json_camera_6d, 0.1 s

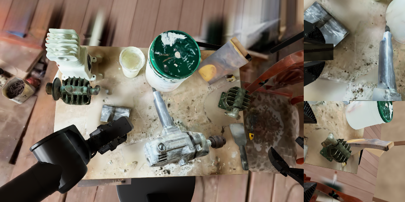R 445 138 667, -32 -66 68, 94 -27 19, 105. L -126 116 764, 24 -7 97, 54 84 -7, 36. Camera 859, 12 -17 -98
{"right": {"position": [0.445, 0.138, 0.667], "rotation": [-0.062, -0.701, -0.710, 0.944, -0.272, 0.186], "gripper": 0.105}, "left": {"position": [-0.126, 0.116, 0.764], "rotation": [0.810, -0.538, -0.234, 0.537, 0.840, -0.073], "gripper": 0.036}}

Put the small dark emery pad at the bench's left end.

{"right": {"position": [0.445, 0.138, 0.667], "rotation": [-0.062, -0.701, -0.710, 0.944, -0.272, 0.186], "gripper": 0.105}, "left": {"position": [-0.154, 0.144, 0.767], "rotation": [0.826, -0.513, -0.232, 0.507, 0.857, -0.087], "gripper": 0.000}}
